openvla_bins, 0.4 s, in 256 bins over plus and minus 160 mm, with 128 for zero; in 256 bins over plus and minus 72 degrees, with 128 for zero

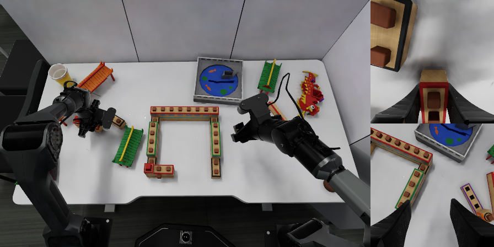R 177 5 710, -20 -8 98, 91 -38 16, 51. L -346 9 916, -11 40 91, -23 88 -41, 31. Camera 852, -2 -42 -91

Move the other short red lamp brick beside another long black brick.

128 128 128 128 128 128 132 181 99 92 129 138 151 0
